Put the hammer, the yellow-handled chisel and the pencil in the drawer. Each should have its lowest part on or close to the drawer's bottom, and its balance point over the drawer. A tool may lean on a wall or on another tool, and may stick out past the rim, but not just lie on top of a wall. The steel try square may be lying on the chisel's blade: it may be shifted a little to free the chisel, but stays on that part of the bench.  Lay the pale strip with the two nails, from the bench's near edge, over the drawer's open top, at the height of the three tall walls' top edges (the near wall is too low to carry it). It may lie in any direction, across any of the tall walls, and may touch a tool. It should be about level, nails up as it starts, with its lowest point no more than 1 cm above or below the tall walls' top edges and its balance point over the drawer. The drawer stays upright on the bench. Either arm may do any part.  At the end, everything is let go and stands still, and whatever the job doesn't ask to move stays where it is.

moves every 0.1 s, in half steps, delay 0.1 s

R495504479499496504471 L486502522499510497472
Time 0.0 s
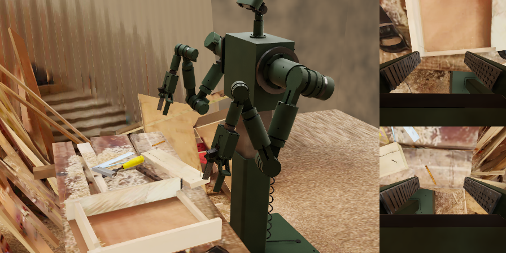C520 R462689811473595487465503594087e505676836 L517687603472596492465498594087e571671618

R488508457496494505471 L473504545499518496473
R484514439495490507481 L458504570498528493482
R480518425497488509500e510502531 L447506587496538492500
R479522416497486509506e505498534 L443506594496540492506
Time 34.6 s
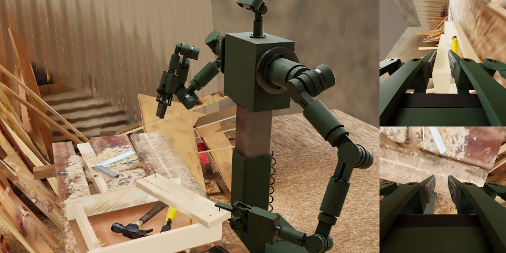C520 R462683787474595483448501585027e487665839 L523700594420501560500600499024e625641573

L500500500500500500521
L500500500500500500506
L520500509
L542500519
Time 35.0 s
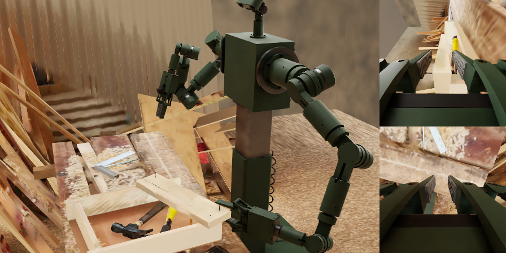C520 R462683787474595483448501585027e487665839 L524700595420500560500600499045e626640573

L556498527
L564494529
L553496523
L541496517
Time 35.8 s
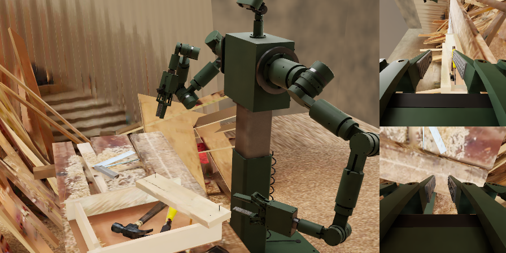C520 R462683787474595483448501585027e487665839 L539698601420500560500600500045e633631571

hold
hold
hold
hold
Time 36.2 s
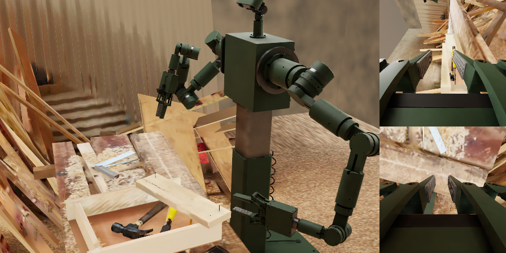C520 R462683787474595483448501585027e487665839 L539698601420500560500600500045e633631571

hold
hold
hold
hold
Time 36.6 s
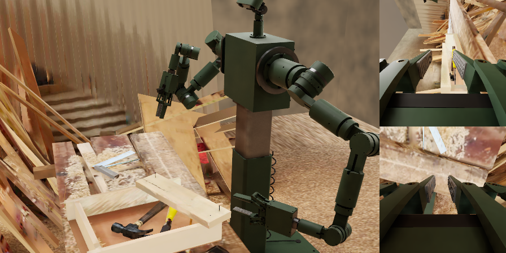C520 R462683787474595483448501585027e487665839 L539698601420500560500600500045e633631571

hold
hold
hold
hold
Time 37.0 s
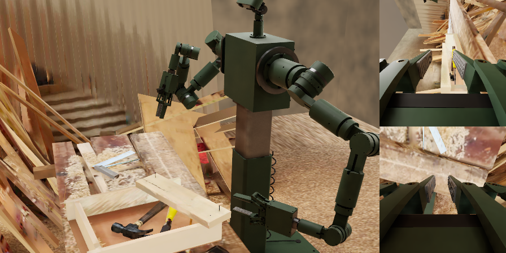C520 R462683787474595483448501585027e487665839 L539698601420500560500600500045e633631571

done
